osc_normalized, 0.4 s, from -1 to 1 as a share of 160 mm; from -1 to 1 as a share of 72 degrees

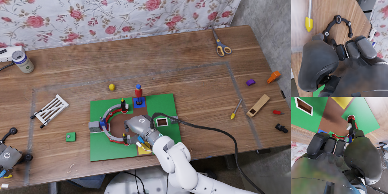R 409 57 120, 1 22 -98, -100 4 0, 29, tips -67 -145 225, -64 -184 227, -24 -140 128, -9 -151 127, 10 -155 115. L 403 561 32, 15 48 -87, 96 -28 1, 32, tips -68 152 208, -67 193 209, -31 151 116, -11 156 108, 6 158 101. Camera 112 38 1037, 45 -8 -89, -17 -98 0

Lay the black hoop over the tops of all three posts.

[0.000, 0.000, 0.000, 0.000, 0.000, 0.000, 0.31, 0.000, 0.000, 0.000, 0.000, 0.000, 0.000, 0.000, 0.000, 0.000, 0.000, 0.000, 0.000, 0.000, 0.000, 0.000, 0.015, 0.050, -0.094, 0.000, 0.000, 0.000, 0.32, 0.000, 0.000, 0.000, 0.000, 0.000, 0.000, 0.000, 0.000, 0.000, 0.000, 0.000, 0.000, 0.000, 0.000, 0.000]
